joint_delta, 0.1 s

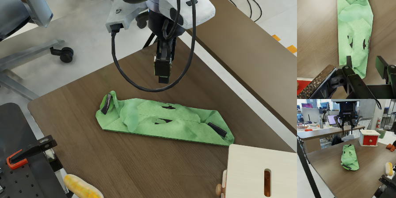R joints 23 29 -13 -107 2 132 48, 611 115 157, -5 -6 -100, 60 80 -8, 45. Camera 299 -386 809, 30 54 -78, 88 -48 0

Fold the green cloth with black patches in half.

done
